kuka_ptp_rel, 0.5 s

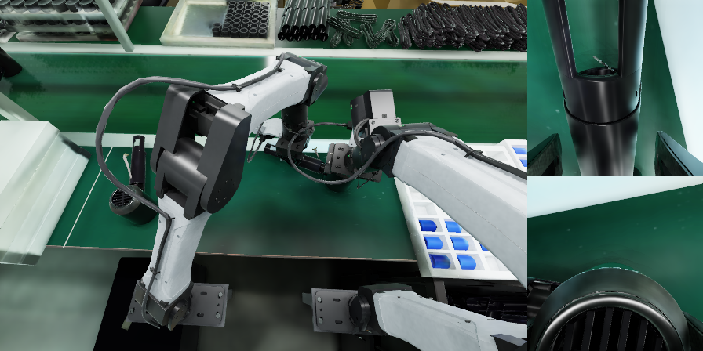R joints 7 81 51 -37 7 15, 316 -182 81, 40 -7 -91, -17 -99 0, 73. L joints -32 130 111 -70 10 -102, 360 -62 53, -8 -15 -99, 94 -35 -2, 57. Camera 38 9 549, 46 3 -89, 4 -100 -1

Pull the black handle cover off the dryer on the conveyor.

R: PTP_REL {A1 -0.02, A2 0.11, A3 0.04, A4 0.05, A5 -0.01, A6 0.02}
R: GRIP(31.3)
L: PTP_REL {A1 -0.09, A2 -0.86, A3 -1.39, A4 1.13, A5 -0.12, A6 -0.15}
L: GRIP(16.6)
